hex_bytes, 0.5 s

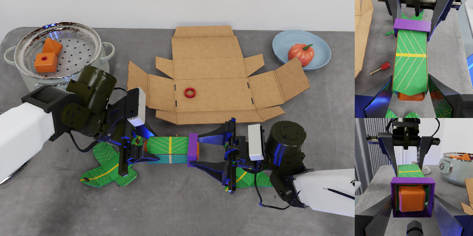R 46 540 292, -99 6 11, 11 -1 99, 53. L -41 530 293, 69 72 3, 4 1 -100, 43. Camera 689, 1 82 57, 100 -1 0

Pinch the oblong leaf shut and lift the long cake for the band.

8057F08B389D802801DDA80080080080180080DFFF
